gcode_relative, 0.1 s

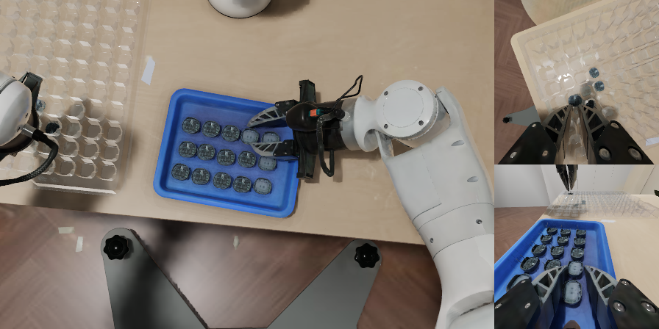R 499 -4 17, -1 82 -58, 100 1 0, 32. L 469 335 67, 7 16 -98, 92 -40 0, 8. Camera 296 19 869, 18 -1 -98, 5 -100 2

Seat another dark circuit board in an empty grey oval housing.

T1 G91 G1 X0.3 Y-0.5 Z0.0 A0.0 B0.0 C0.0 S31.2
T2 G91 G1 X1.3 Y-17.3 Z0.0 A0.5 B0.0 C-5.7 S3.5
